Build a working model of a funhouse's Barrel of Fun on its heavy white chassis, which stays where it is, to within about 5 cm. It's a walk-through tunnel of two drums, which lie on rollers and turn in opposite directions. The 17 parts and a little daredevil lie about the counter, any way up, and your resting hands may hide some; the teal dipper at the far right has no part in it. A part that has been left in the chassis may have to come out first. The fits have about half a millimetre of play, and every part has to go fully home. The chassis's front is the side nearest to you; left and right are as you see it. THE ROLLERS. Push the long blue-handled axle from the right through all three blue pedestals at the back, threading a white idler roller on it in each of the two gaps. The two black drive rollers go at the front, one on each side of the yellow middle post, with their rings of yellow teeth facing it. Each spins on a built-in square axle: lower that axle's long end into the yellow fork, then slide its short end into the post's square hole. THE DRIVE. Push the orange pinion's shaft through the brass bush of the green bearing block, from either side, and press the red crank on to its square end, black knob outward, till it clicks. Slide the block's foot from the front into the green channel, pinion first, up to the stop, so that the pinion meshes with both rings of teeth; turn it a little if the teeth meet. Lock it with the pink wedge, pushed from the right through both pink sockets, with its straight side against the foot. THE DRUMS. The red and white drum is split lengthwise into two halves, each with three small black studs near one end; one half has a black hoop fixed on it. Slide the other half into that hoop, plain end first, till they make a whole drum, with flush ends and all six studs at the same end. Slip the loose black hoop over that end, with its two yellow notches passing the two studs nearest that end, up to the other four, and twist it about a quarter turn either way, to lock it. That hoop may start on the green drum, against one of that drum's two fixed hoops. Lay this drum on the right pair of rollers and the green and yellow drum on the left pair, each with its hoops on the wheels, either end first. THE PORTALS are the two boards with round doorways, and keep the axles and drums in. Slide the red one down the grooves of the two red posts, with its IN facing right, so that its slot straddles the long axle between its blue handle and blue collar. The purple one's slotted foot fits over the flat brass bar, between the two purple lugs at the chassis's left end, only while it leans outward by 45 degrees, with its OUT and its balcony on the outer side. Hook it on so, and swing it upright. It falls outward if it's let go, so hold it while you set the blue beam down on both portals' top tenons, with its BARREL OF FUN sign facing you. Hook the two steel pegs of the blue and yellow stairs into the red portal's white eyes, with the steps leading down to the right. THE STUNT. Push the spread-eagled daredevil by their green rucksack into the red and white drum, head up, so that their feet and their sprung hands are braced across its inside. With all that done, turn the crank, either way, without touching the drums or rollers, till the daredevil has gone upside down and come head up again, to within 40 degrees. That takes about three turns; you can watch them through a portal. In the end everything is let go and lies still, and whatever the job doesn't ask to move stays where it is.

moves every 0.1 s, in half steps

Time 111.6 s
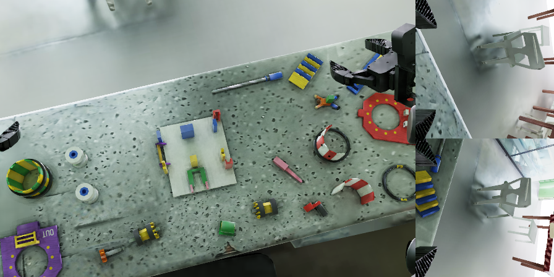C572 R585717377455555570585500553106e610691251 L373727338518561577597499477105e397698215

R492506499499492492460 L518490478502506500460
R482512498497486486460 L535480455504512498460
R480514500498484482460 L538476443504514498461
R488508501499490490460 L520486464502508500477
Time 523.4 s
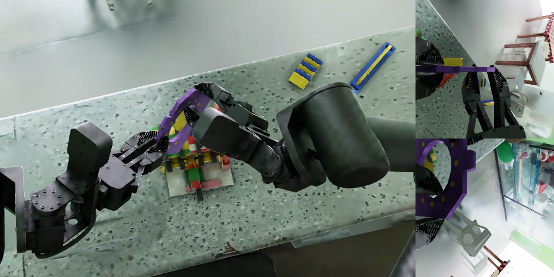C572 R494668323445550567551456574032e601655283 L480669303552556564580492441008e375638223

L500500498500500500492
L500500498500500500492
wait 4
R500500500500500500517
R500500500500500500517
R500500500500500500515
R500502500500500500506
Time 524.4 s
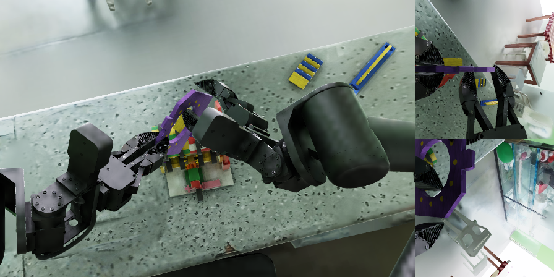C572 R494668323445550567551456574047e601655283 L481669303553556564580492441008e375638223

hold
hold
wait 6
R509490487
R518484478
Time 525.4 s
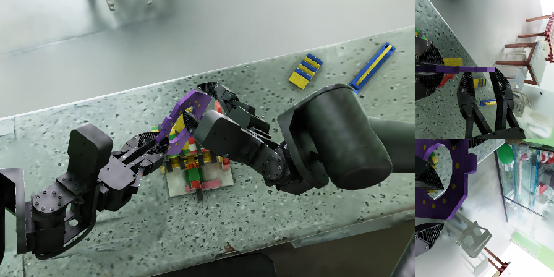C572 R495668321445550567550456575047e602655282 L481669303553556564580492441008e375638223

R520478482
R515482485
R513484489
R511488491
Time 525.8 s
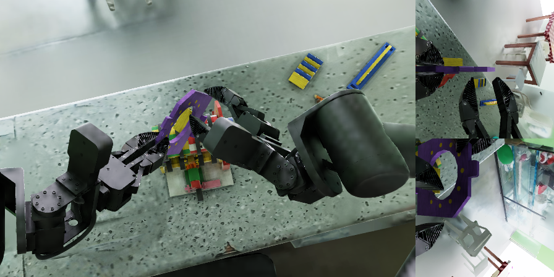C572 R498665318445550567550456574047e605652280 L481669303553556564580492441008e375638223

R509488493
R509490491
R509490493
R509490493
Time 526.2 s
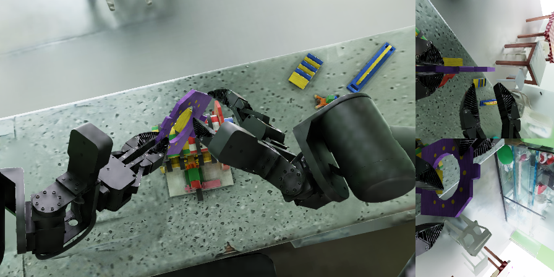C572 R499664316445550567550456574047e606650279 L481669303553556564580492441008e375638223

R506492497
R504494500
hold
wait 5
R524516502494494497500 L498488500495494493492
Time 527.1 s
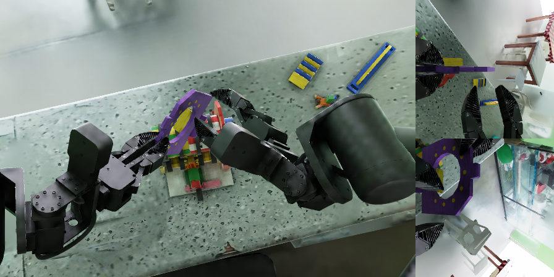C572 R500663316444550566549456575047e608650278 L481669302553556564581491442008e375638223

R550534507488490495500 L496478500489486487492
R567540513486494495500 L494468503489482485492
R540526506492496497500 L498480502495490491492
R540526506492496497500 L482490502495490489492
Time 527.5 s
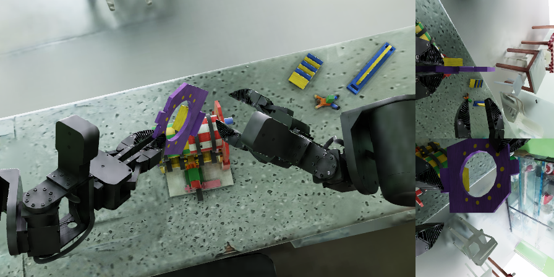C572 R510669317442556559544461581047e617652268 L479665303551556565585480450008e375638221

R550538505486492495500e548494438 L466494501491486485492
R565542510485492492500e556480421 L458494500489484485492
R540526506492496495500 L478496498493492491492
R540528504492496497500 L474498499493490491492
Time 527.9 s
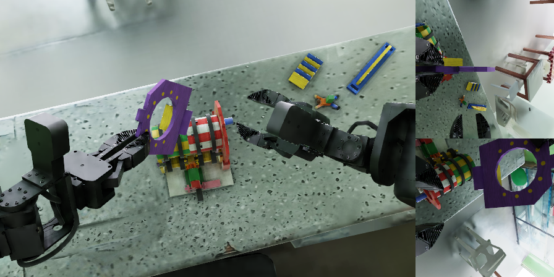C572 R519675318441562551537466586047e625649257 L472664303550556566586470459008e373639213

R550538503486490497500 L460500498489486485492
R568548507485492492500 L450498499490482483492
R542532506490498495500 L470500501495488491492
R542534506488498495500 L472500499493490491492
